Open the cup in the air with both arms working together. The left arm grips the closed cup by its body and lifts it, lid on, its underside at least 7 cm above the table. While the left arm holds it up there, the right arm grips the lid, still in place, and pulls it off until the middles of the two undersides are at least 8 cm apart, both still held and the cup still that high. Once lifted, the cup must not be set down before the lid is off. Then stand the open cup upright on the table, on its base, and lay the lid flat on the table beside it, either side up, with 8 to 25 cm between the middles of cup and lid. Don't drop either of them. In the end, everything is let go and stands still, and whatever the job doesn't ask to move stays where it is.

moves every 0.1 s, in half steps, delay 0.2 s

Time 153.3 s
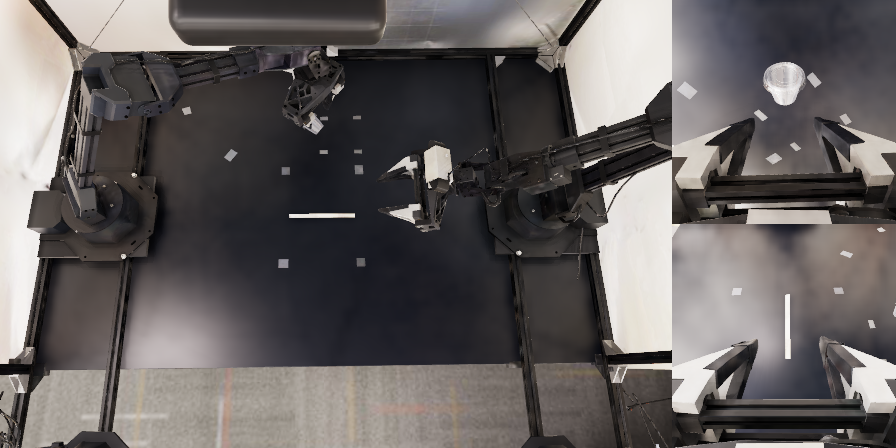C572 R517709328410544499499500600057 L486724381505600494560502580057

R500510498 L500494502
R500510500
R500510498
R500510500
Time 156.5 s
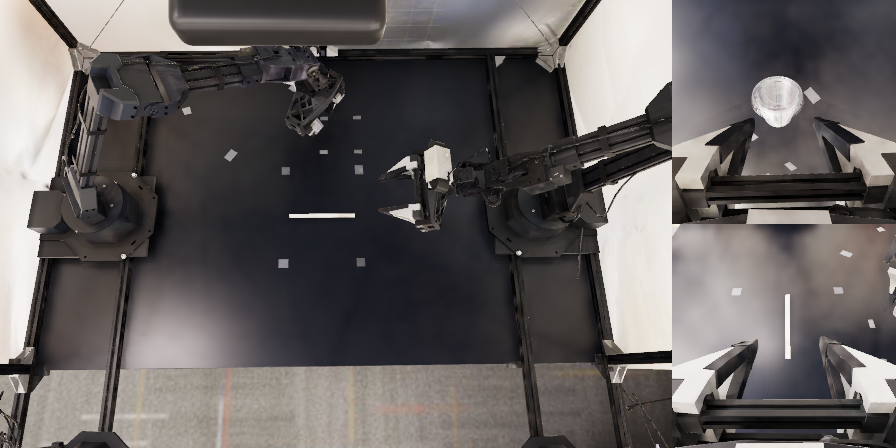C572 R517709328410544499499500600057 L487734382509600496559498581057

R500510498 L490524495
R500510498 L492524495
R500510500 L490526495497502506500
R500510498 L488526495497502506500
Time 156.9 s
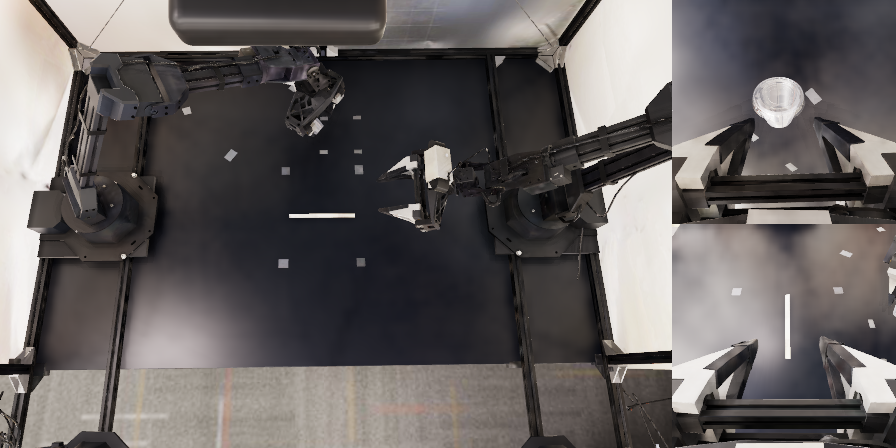C572 R517709328410544499499500600057 L487734382509600497559498581057

R500510498 L489526493495500506500
R500510500 L491524493497500506500
R500510500 L490524495497500506500
R500510500 L491524493497502506500
R500510498 L491524493497502506500
R500512498 L491524493495500506500
R500510500 L487530493495500506500
R500508498 L485536490495500506500
R500510500 L485540490497500506500
R500510498 L483542490497500506500
R500510500 L483538490497502506500
R500510498 L485532490495502506500
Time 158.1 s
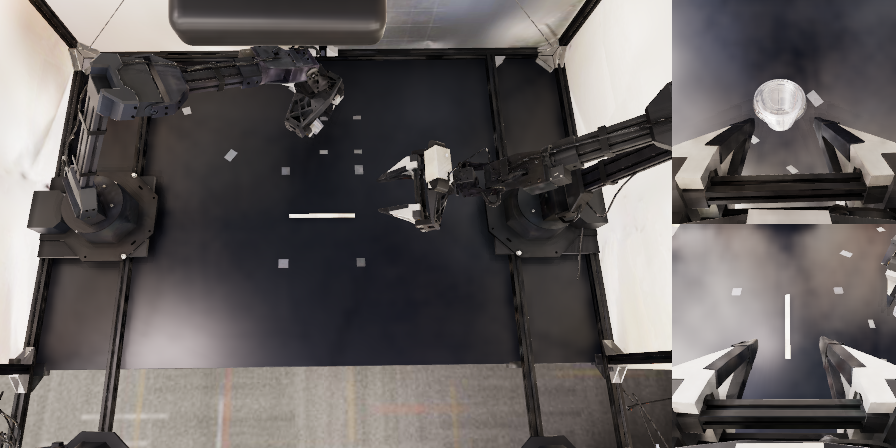C572 R517709328410544499499500600057 L487736382509600497559497581057

R500512500 L487530493495502508500
R500508500 L489526493495502506500
R500510498 L489526493497502506500
R500510500 L488526495497500506500
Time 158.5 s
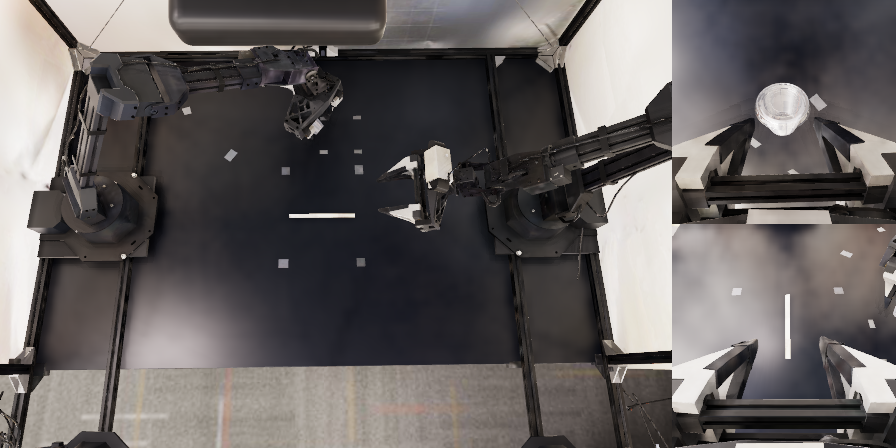C572 R517709328410544499499500600057 L486737382509600496559498581057

R500510500 L489526493497500506500
R500510500 L491526493497502506500
R500510500 L489526493495502506500
R500510498 L489526493495502506500
R500510500 L489526493497500506500
R500512500 L489526493497500506500
R500510500 L489526493497502506500
R500510500 L489526493497502506500
R500510500 L489526493495500506500
R500510500 L487528493495500506489
R500510500 L485530492497500506489
R500510500 L485530492497500506460
R500512500 L485528492497502506460
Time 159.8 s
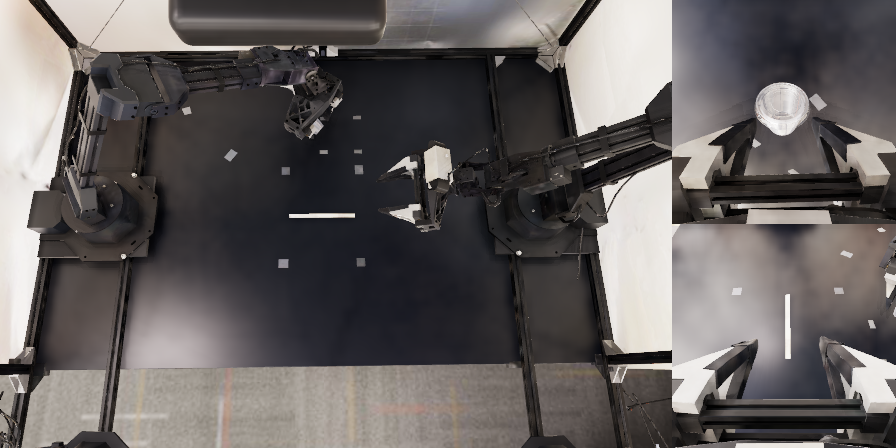C572 R517709328410544499499500600057 L486737382509600496559497581048

R500510500 L487526493497502506466
R500510500 L486524495497500506470
R500510500 L487524493495500508470
R500510500 L487524493495502508470
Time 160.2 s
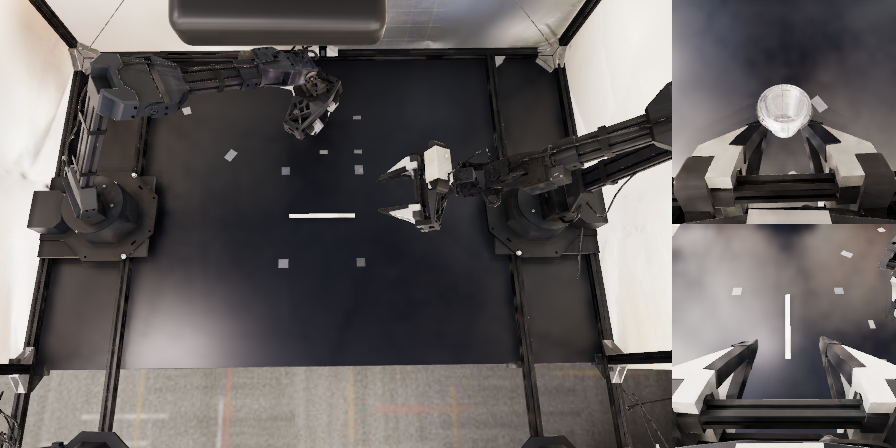C572 R517709328410544499499500600057 L486737382509600497559497581030

R500510500 L487526493497500506490
R500510500 L488526495
R500510500 L488524495497502506490
R500510500 L486524495497502506490
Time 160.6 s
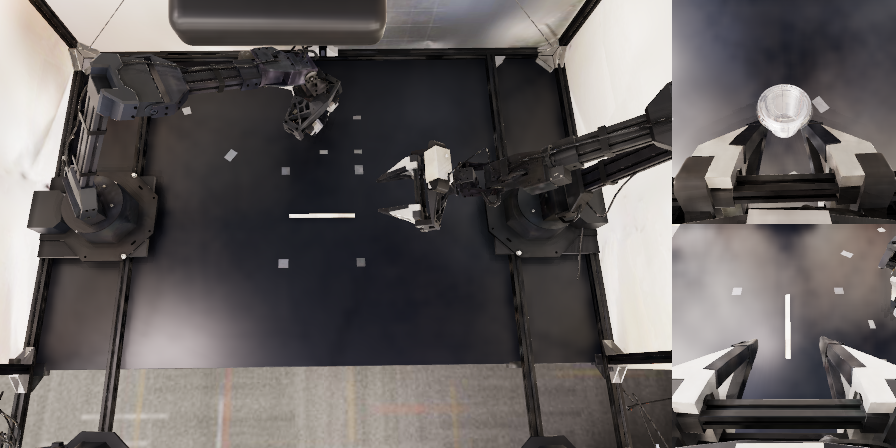C572 R517709328410544499499500600057 L486737382509600496559498581030

R500512500 L489524493497500506490
R500512500 L489524493495500506490
R500510500 L488524495497502506490
R500510500 L486526495497502506490
R500510498 L486526495497500506490
R500510498 L488524495497500506490
R500510498 L486524495497500506490
R500510500 L487526493495502506490
R500510498 L488524495497502506490
R500510498 L489514493497500506490
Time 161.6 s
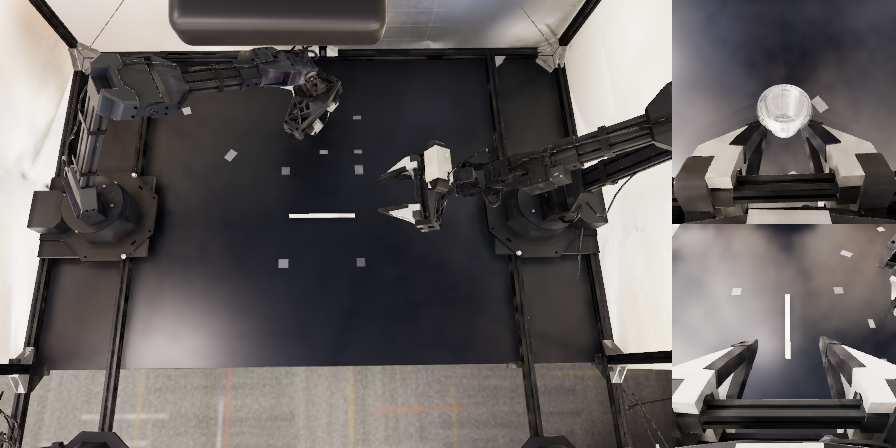C572 R517709328410544499499500600057 L486737382509600496559498581030

R500510500 L487504491497500506490
R500510500 L489480487497502506490
R500510498 L491458485
R500510498 L496436483
R500510500 L500424482
R500510500 L502426480
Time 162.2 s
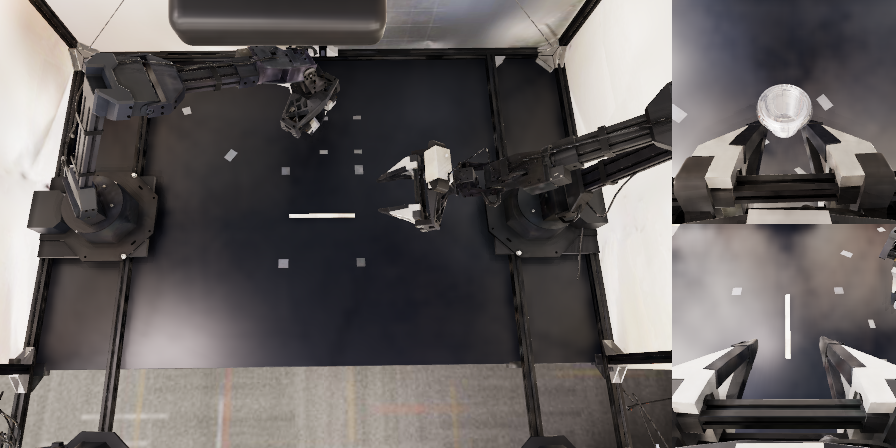C572 R517709328410544499499500600057 L484729380506600495559500581030

R500510500 L502430480
R500510498 L502448482
R500510500 L501462486
R500510498 L503482488
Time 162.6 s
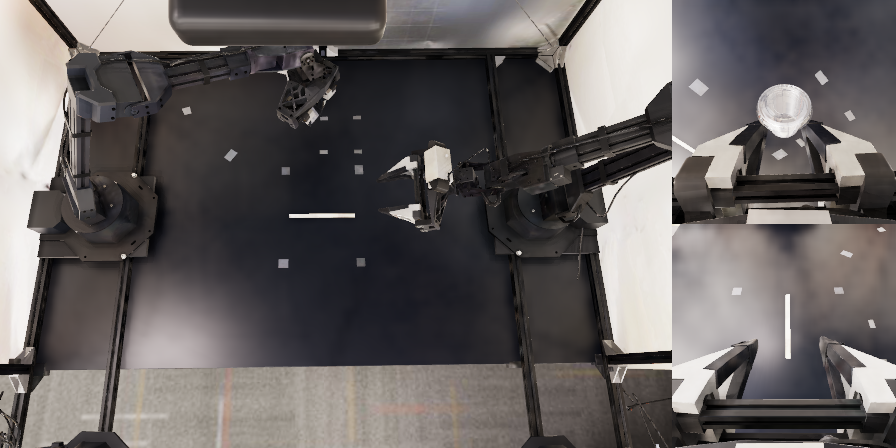C572 R517709328410544499499500600057 L484719378506600495559500581030

R500510498 L503494490
R500510498 L503502492
R500510498 L503504492
R500510498 L503502492
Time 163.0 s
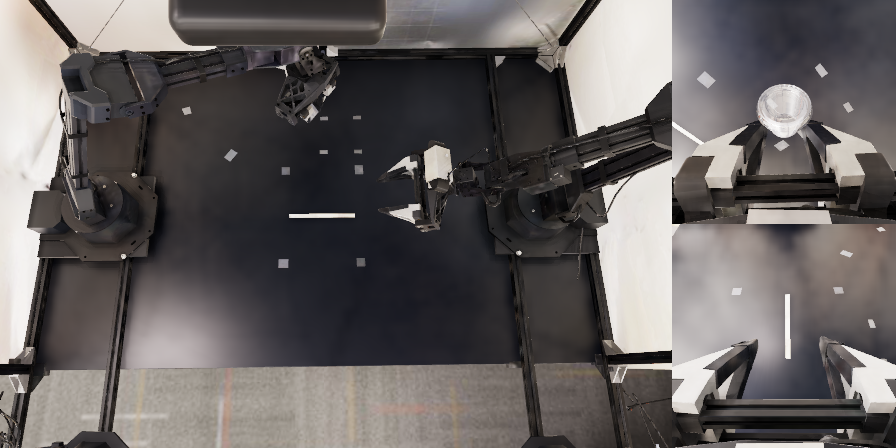C572 R517709328410544499499500600057 L484716378506600495559500581030

R500508498 L503502492
R500510498 L503504492
R500508498 L503502492
R500508498 L503504492
R500508498 L503502492
R500510498 L503504492
R500510500 L503504492
R500510500 L503504492
R500510500 L503502492
R500508500 L503502492
R500510498 L503502492
R500510500 L503502494
R500508498 L500504496
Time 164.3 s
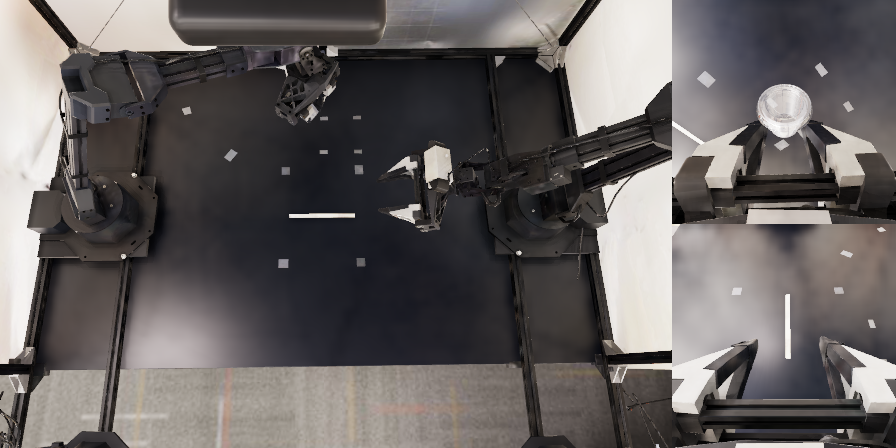C572 R517709328410544499499500600057 L484716378506600495559500580030

R500510500
R500510500
R500510500
R500508500
R500510498
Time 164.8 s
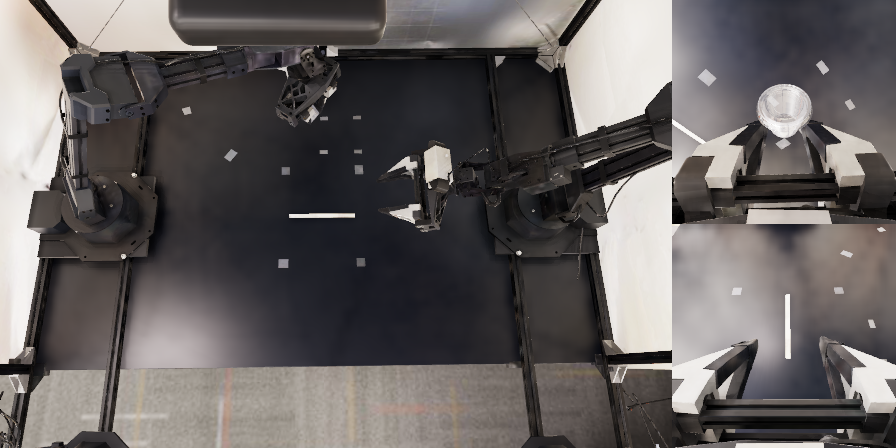C572 R517709328410544499499500600057 L484716377506600495560500580030

R500510498 L498504500
R500510500 L498504500
R500510498
R500510498
R500510500
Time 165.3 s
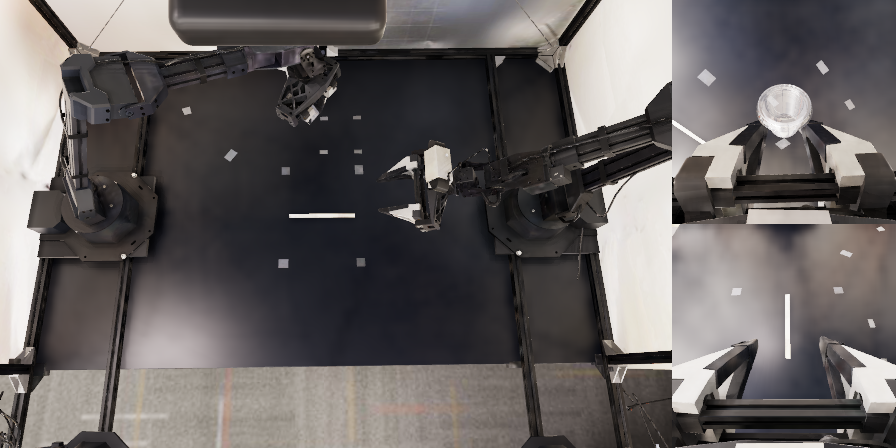C572 R517709328410544499499500600057 L484716377506600495560500580030

R500510500
R500510500 L500502498
R500508498 L504504496500506498490
R500510500 L509508493503514494490
R500510498 L513514487505522490490
R500510500 L518514482509530489490
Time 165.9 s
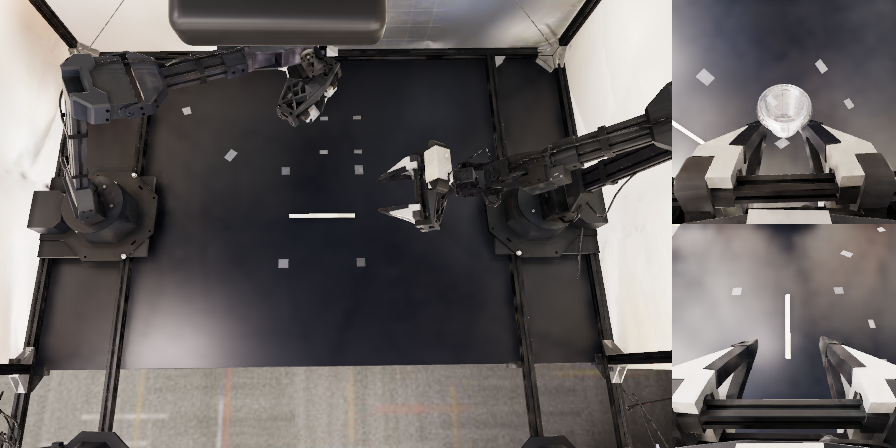C572 R517709328410544499499500600057 L485716377508600496562498579030

R500510500 L522512476511538485490
R500510500 L525514474514544483490
R500510498 L529512473516548481490
R500510500 L529514469520554480490
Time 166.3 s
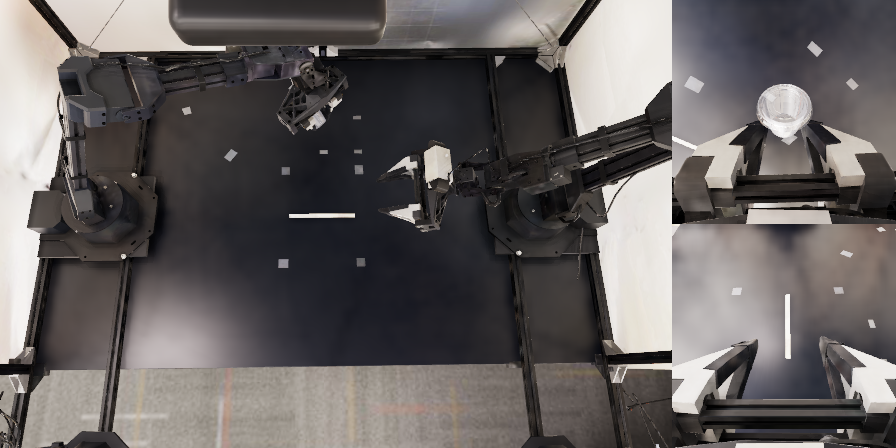C572 R517709328410544499499500600057 L489719373515599500577488563030

R500508500 L532514463524558478490
R498506498 L532512461526562476490
R500508498 L530510457530564477490
R498504500 L529506455533564475490
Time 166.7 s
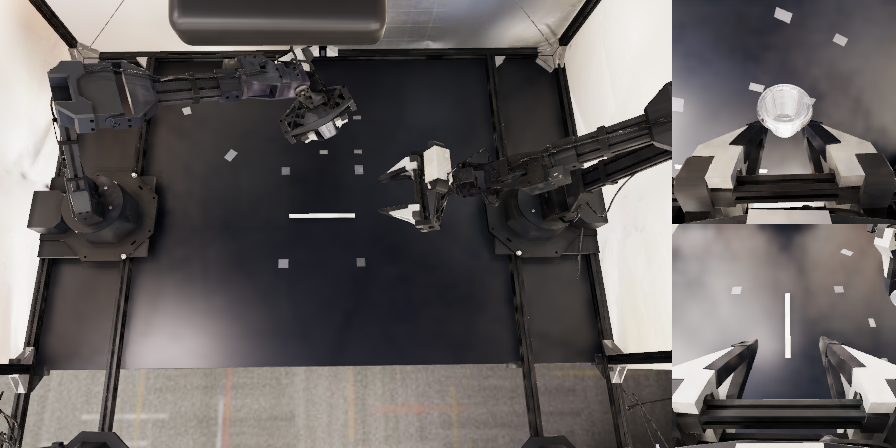C572 R517709328410544499499500600057 L495722367529595505591470530030

R500506500 L527504450537566475490
R500504498 L523500450539566476490
R500506500 L519500448541566476490
R500504498 L515496445543564474490
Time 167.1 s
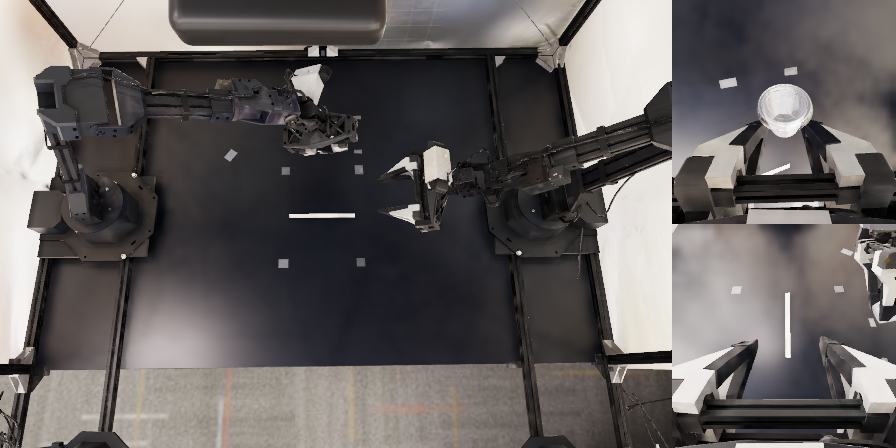C572 R517709328410544499499500600057 L500723358546588510588455485030

R500504498 L514492443545564474490
R500508500 L508490442547562474490
R500506498 L504488442547558474490
R500506498 L499488444547554474490
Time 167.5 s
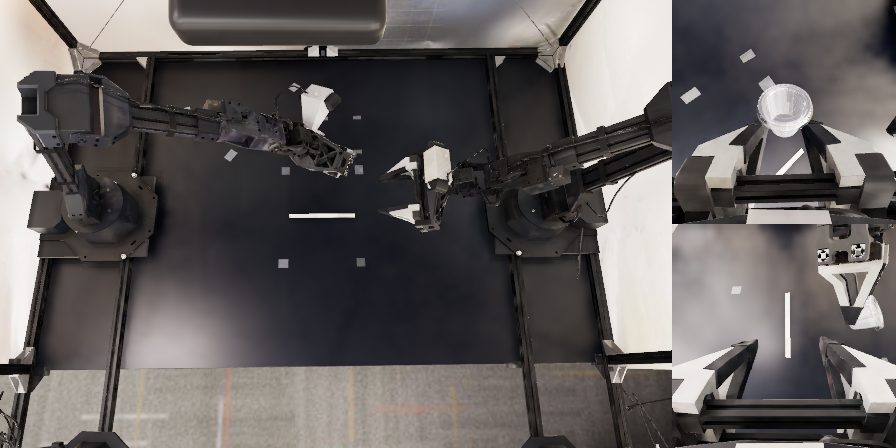C572 R517709328410544499499500600057 L502722348563577510565454440030

R500506498 L493486445546550476490
R500506498 L491484447544546476490
R500506498 L489484451544542476490
R500506498 L486484454540538478490
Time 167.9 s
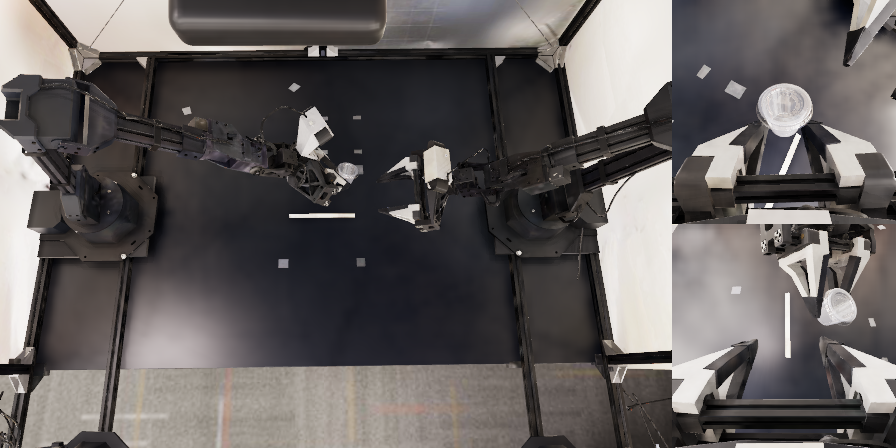C572 R517709328410544499499500600057 L502719338577564508536468412030

R500506498 L484486460536532481490
R500506498 L481488466532526483490
R500506498 L483492470530522485490
R500504498 L484494474523518488490
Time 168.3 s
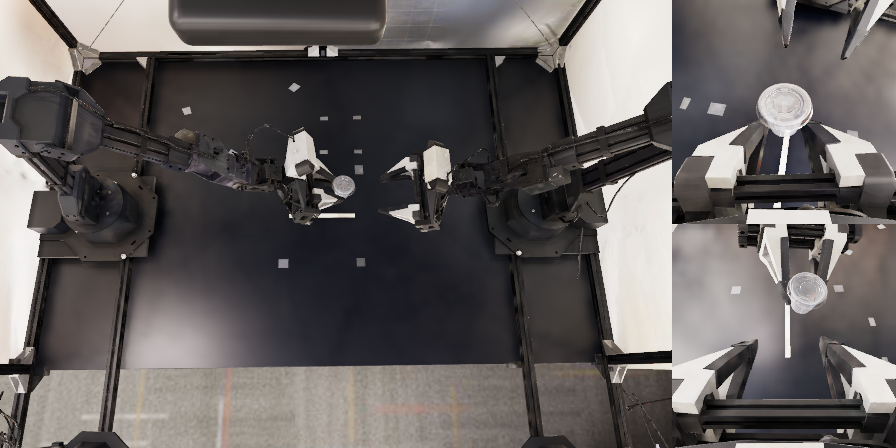C572 R517709328410545499499500600057 L499715331585552504513487402030

R500506498 L490496483517512492490
R500504498 L491502491511508495490
R500504498 L494506495506504497490
R500504498 L496506500
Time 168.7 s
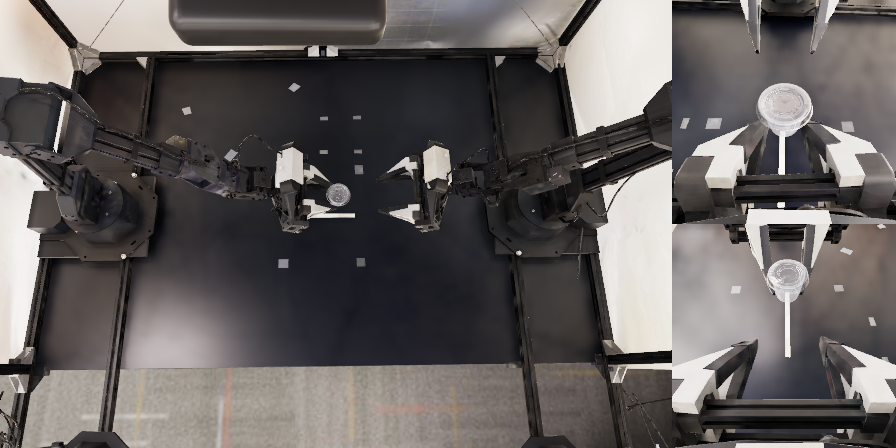C572 R517709328410545499499500600057 L498713327589546502504498400030

R500504498 L496506500
R500504498 L496508502
R500504498 L496508500
R500504500 L498508502
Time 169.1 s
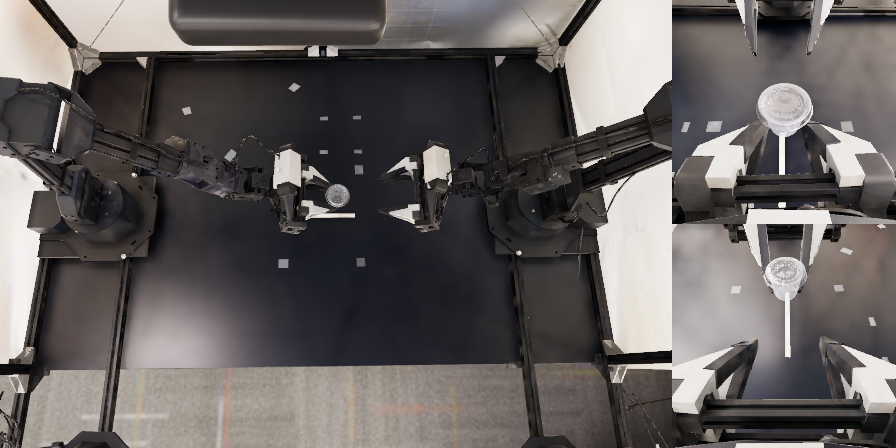C572 R517709328411545499499500600057 L497713327589545502503499400030

R500504498 L498508502
R500504500 L498508502
R500504498 L498508502
R500504500 L498510502
R500504498 L498510502
L498508502
L498510502
L496510502
L496508502
R500504500 L498508502
L498506502
L500506500
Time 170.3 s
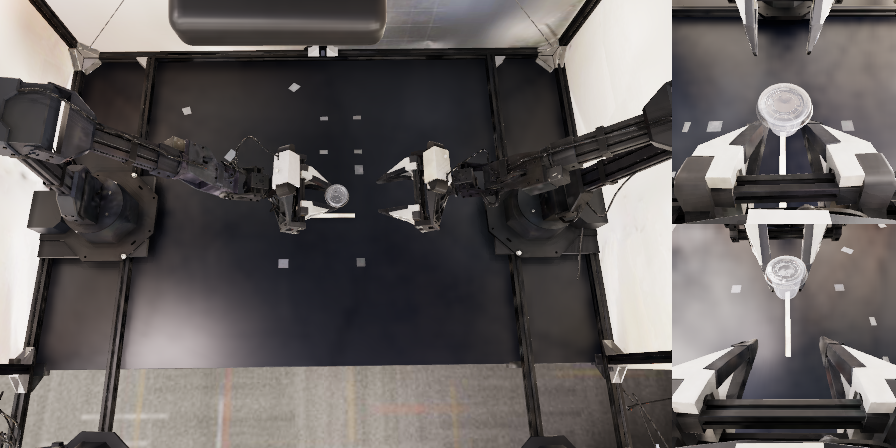C572 R517710328411545499499500600057 L497713327589545502503499400030

L500506502
L500506502
L498508502
L500506502
L500506500
L500506502
L500506500
L500506500
L500506500
L500506500
L500506502
L500506502
L498508502
L500506502
L500506502
L500504500
L500504500
L500504502
L500506500
R482492498 L500506502
R466486497500500496500 L500506500
R452480495 L500504500
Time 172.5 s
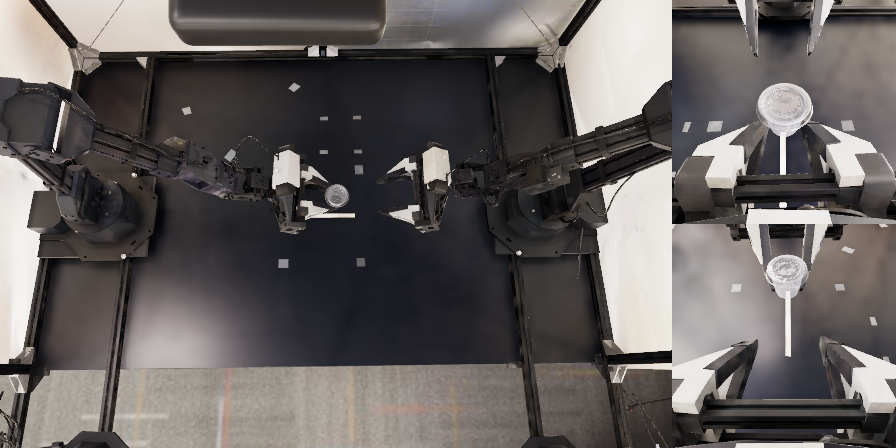C572 R517710328411545499499500600057 L497713327589545502503499400030

R450480495500498496500 L500504500
R452480493 L500504500
R454484494500498496500 L500506500
R468488495 L500506500
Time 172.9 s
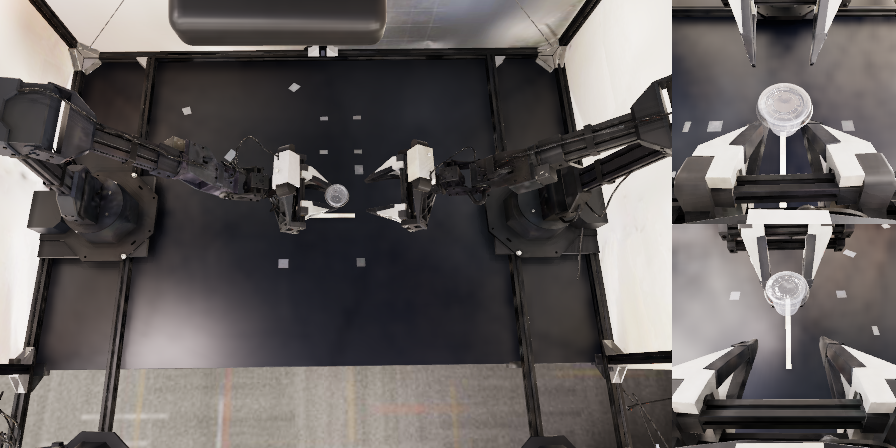C572 R509708328412548499499500600057 L497713327589545502503499400030

R472488495 L500504500
R474488498 L500506500
R476488496 L500504500
R478490496 L500504500
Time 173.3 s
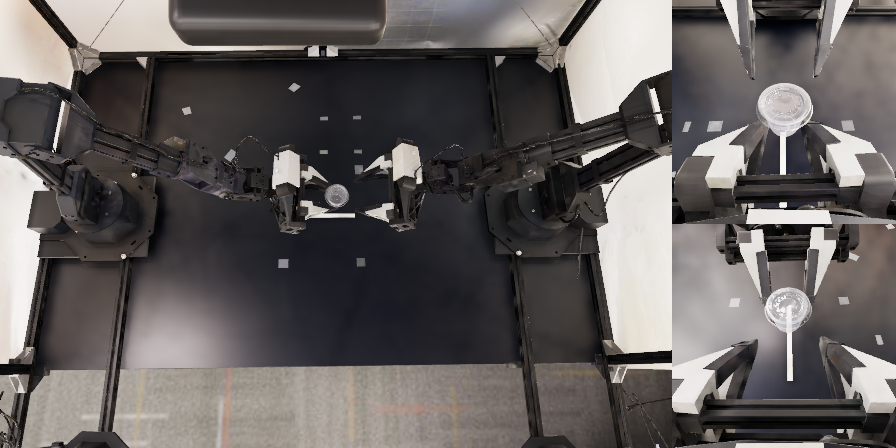C572 R505708328413550499499501600057 L497713327589545502503499400030

R478490498 L500504500
R478488498 L500504500
R478488498 L500504500
R480488498 L500504500
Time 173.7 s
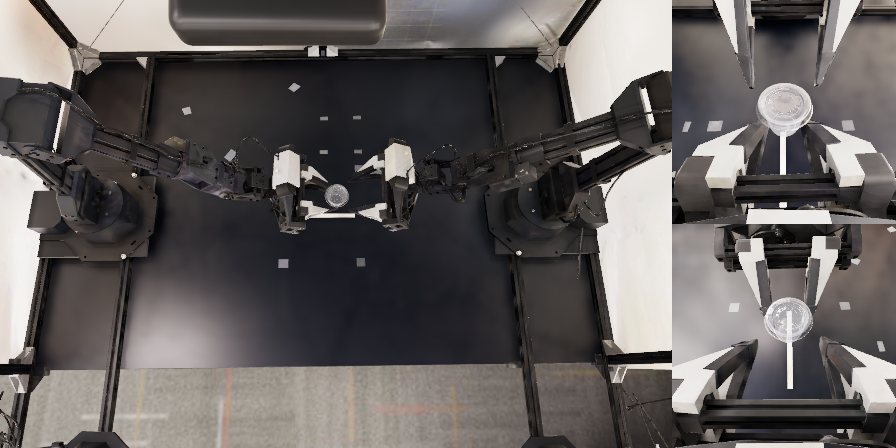C572 R502707328413550499499501600057 L497713327589545502503499400030

R486490499 L500504500
R490488499 L498506500
R492490499
R492488499
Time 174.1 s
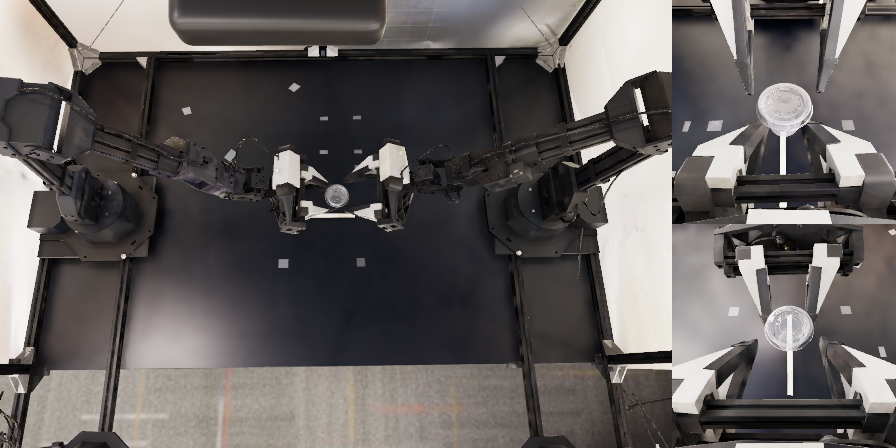C572 R500707328413550499499501600057 L497714327589545502503499400030

R494488497
R494490499
R494488499
R494488499
R494488499
R494488499
R494488499
R494488499
R494490499
R494490499
R494488499
R494488499
R494490499
R494488499
R494490499
R488490499
R480488500
R480488500502500500500
R478488502
R478490500
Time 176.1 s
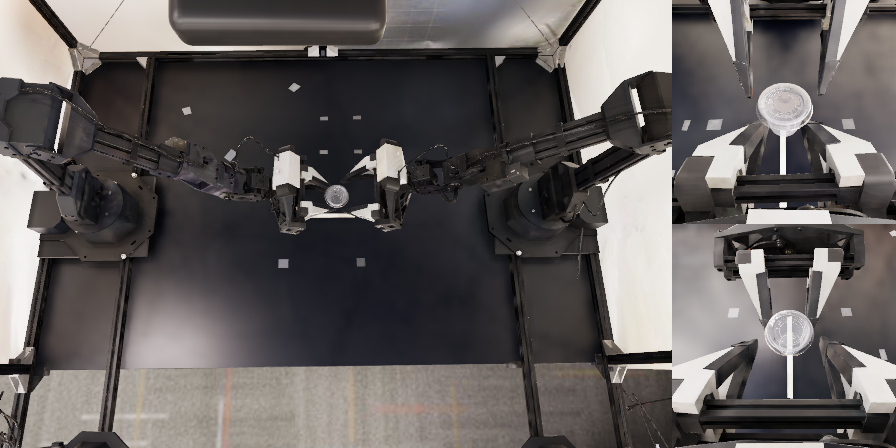C572 R499707328414550499499500600057 L497714327589545502503500400030

R480490500
R482488500
R488488501502500504460
R492488499502500504460
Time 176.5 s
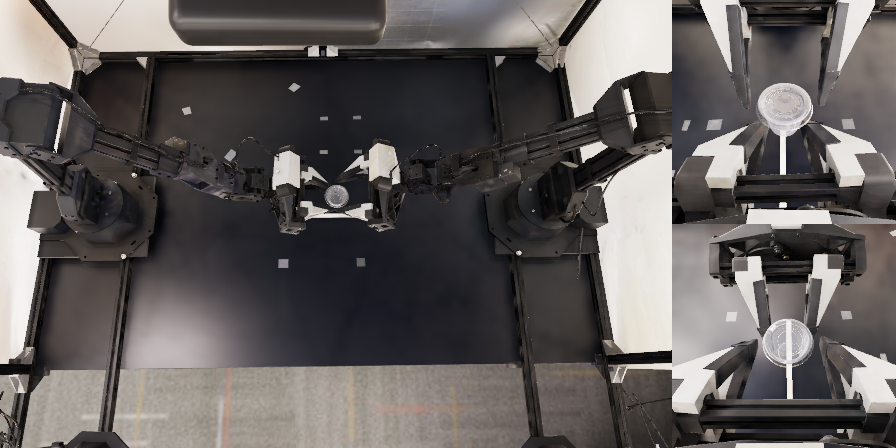C572 R496708328414551499499500600057 L497714327589545502503500400030

R494486499502498504460
R494488499500498502460
R494488499500500504460
R494486499
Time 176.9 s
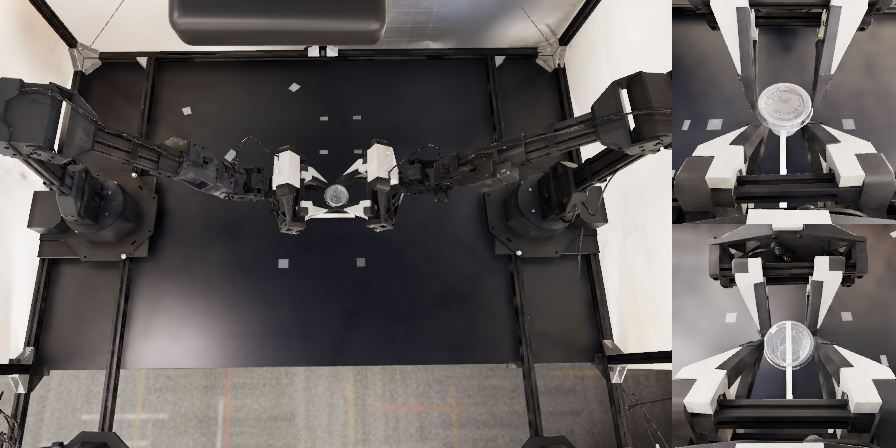C572 R496708328414551499499500600044 L497714328589545502503499400030

R494488501
R494488499
R494486499
R494486499
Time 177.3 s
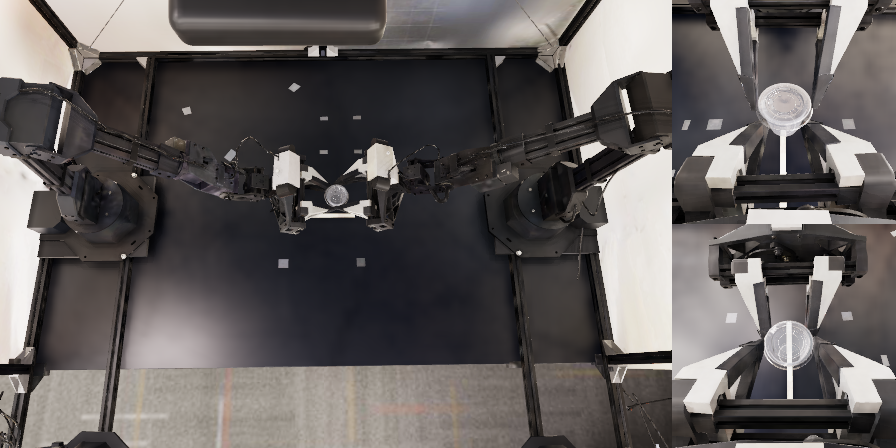C572 R496708328414551499499501600044 L497714327589545502503499400030

R494486499
R494486499
R494486499
R494486499
R494486499
R496490502
R494488501
R496490502
R496490500
R494490499
R494490499
R494490499
R494488501
R494490499
R494488499
R496488502
R496482502
R496472500
R496464500
R498456500501500506490
R496448502501500512490
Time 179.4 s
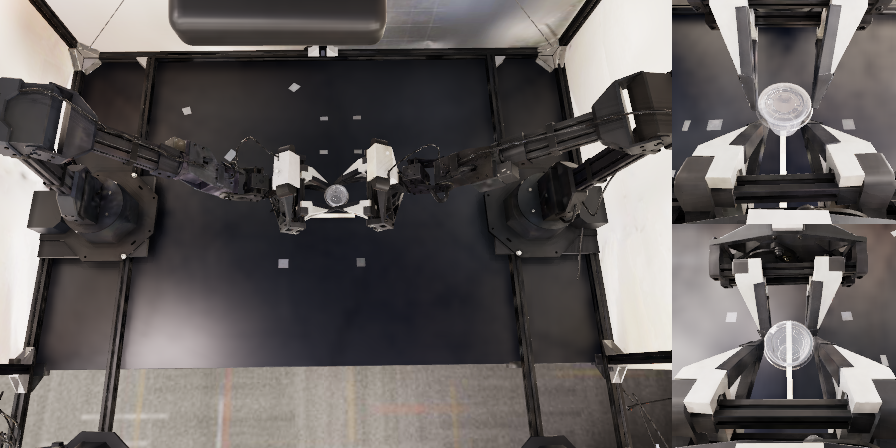C572 R496707328415552499499500600044 L497714327589545502503499400030

R494444499499498514490 L498506500
R500454500499498514490 L500504500
R502462500501498512490 L500502504
R518460498501498512490
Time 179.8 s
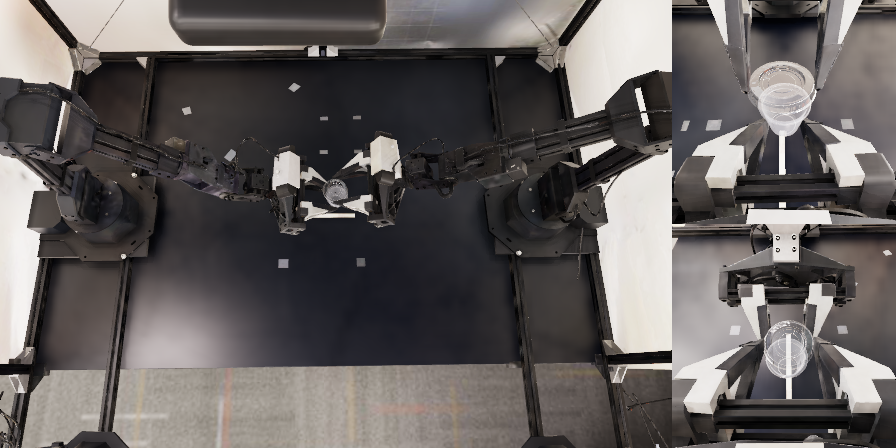C572 R495699328411546499498500600044 L497714327589546502502500400030

R536462497499498512490
R560488500497498506490 L500500504
R578516502 L500500504
R572528501
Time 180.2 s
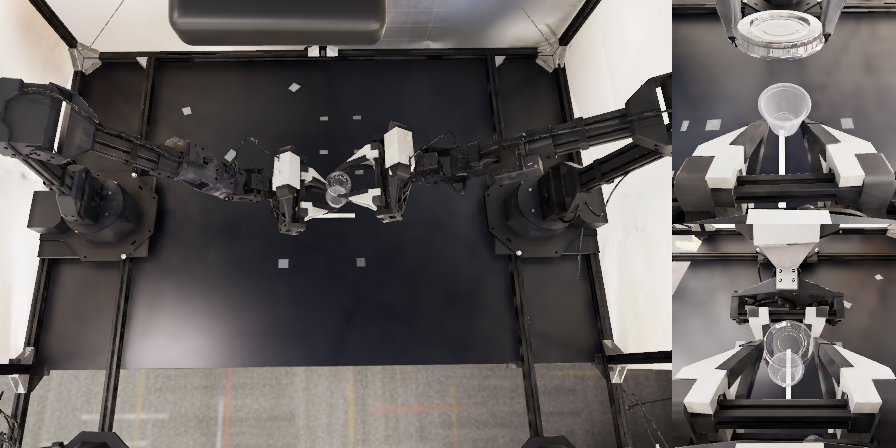C572 R499690328407538497497500600044 L497714327589546502502500400030

R566546498501498490490 L500500504
R564564498501498486490 L500500504
R560572500500500484490
R554578501500500484490
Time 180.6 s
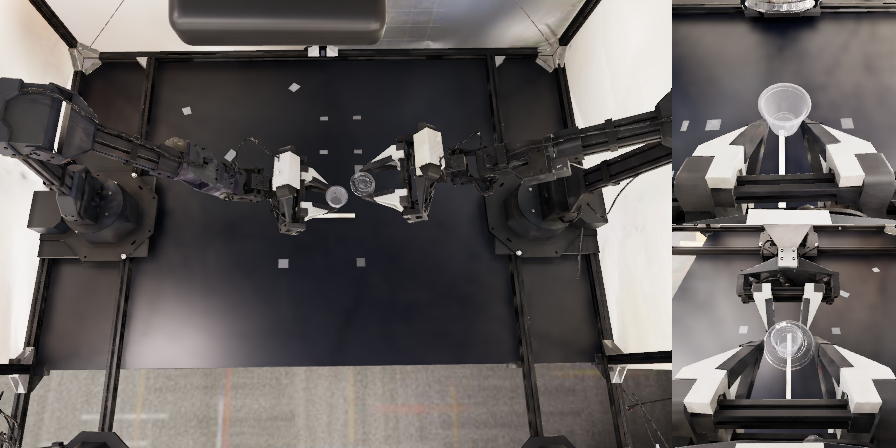C572 R510695328408539497496499600044 L497714327589546502502500400030

R550586501500500482490
R544584500500500482490 L500500504
R538592502500500482490
R536596501500500482490
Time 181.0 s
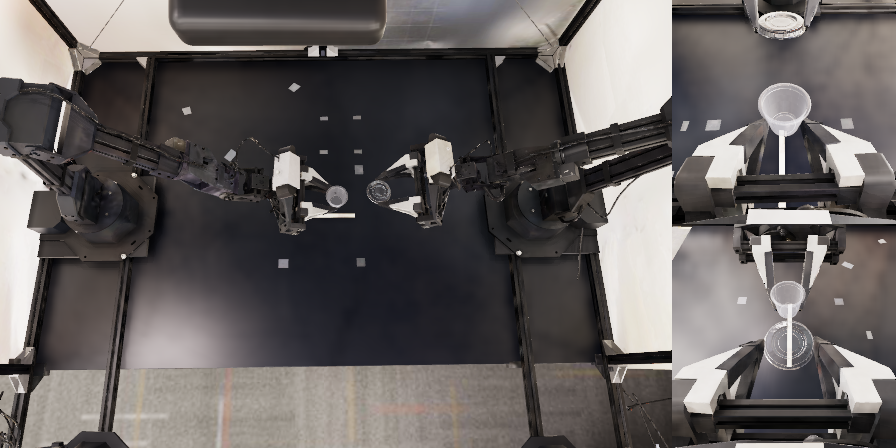C572 R518705328411545497496500600044 L497714327589545502502500400030

R530584501500500484490
R526584499501500486490
R524590500501500486490
R522592498501500488490 L496510500
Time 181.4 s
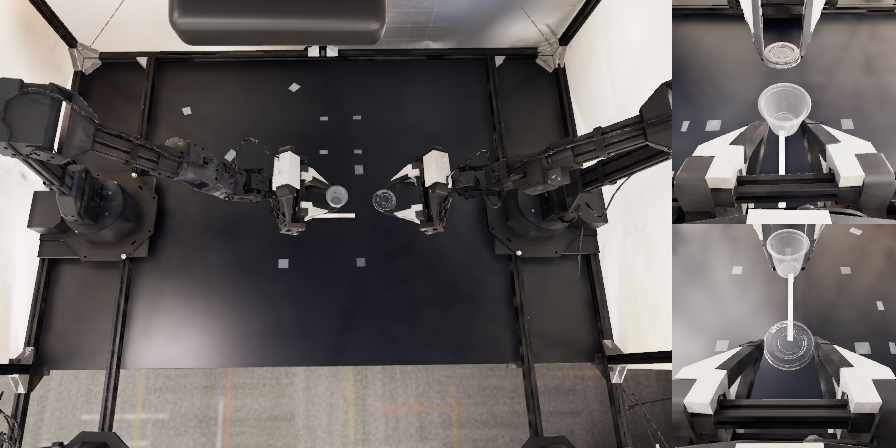C572 R520717328414550497497500600044 L497714327589545502502500400030

R518586498501500490490 L492522499
R517574496501498492490 L486540501498500498490
R517566496501498492490 L486552501
R517554494499498492490 L486562501501500494490
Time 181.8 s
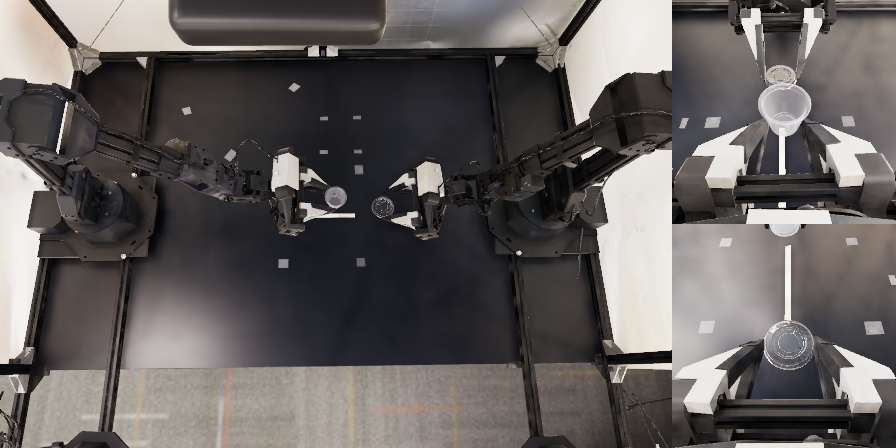C572 R520730329415553498498500600044 L496717327589545502502499400030

R517544496501498492490 L488562501501500494490
R517532496501498494490 L492542501
R515520495 L494534503500500496490
R515514495 L496536502
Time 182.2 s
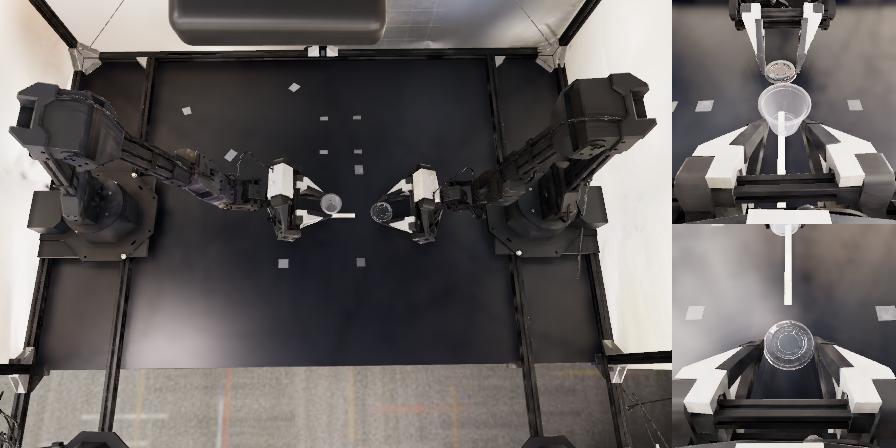C572 R521736329416554498498500600044 L494727327591542502502499400030

R515512495 L496534502
R515512495 L496530502
R515512493 L496524502500500498490
R515512495501498494490 L498520502
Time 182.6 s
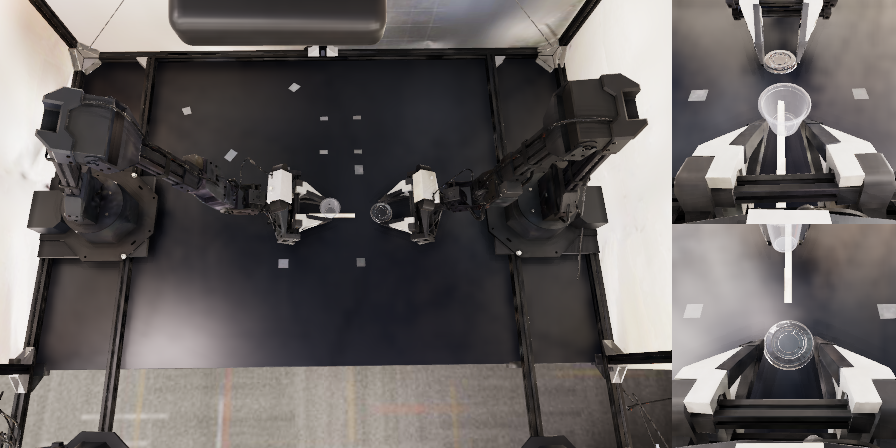C572 R521737329416554498498500600044 L494732327591541502502500400030

R515512493 L498518502
R515512493 L498518502
R515512495 L498516502
R515512493501498494490 L498514502
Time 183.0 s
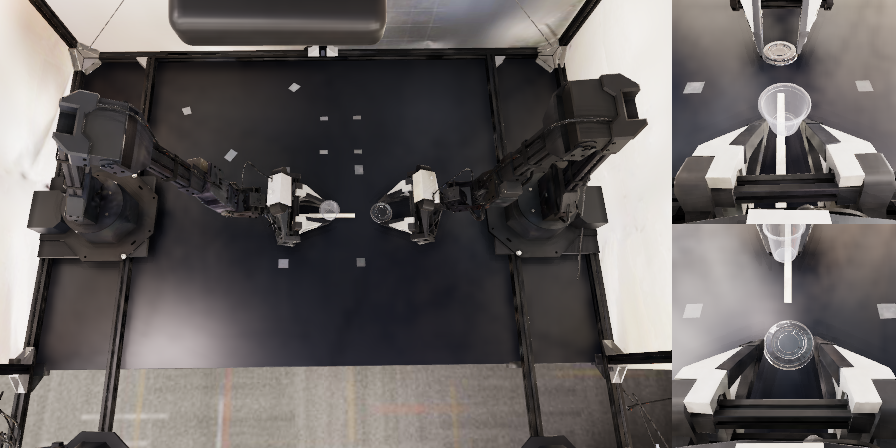C572 R521737329416554498498500600044 L493736327592540502502500400030

R515512493 L500508502
R515512493499498494490
R515512493499496494490
R515510495
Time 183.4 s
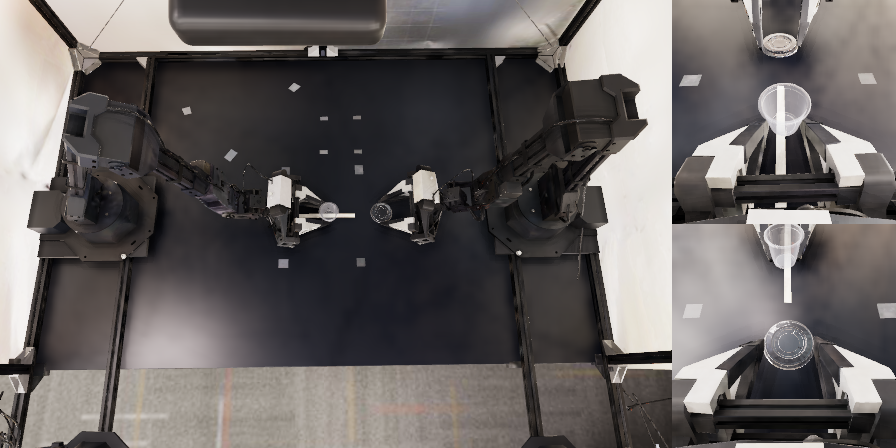C572 R521737328416554498498500600044 L493738327591540502502500400030

R515510495
R514510499
R514510499
R514510499
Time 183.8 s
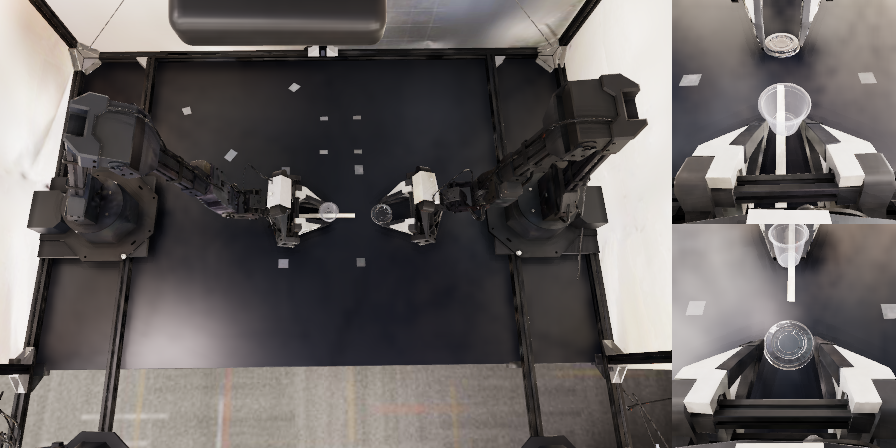C572 R521737328416554497496500600044 L493738327592540502502500400030

R514510497
R514510497
R514510497
R512510497
R514510497
R514514497 L502498500
R512516499 L502500500
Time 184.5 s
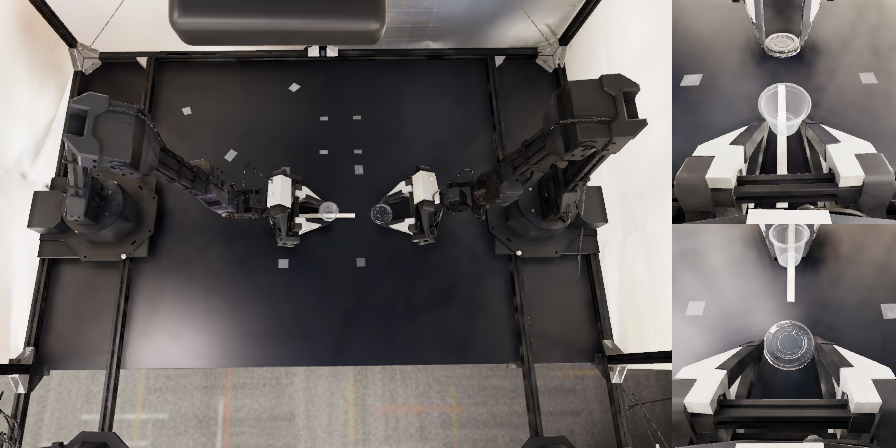C572 R521737328416554497496500600044 L493738327592540502502500400030

R512518497 L500502500
R512518499
R510514499 L500504500
R512514499 L500506498
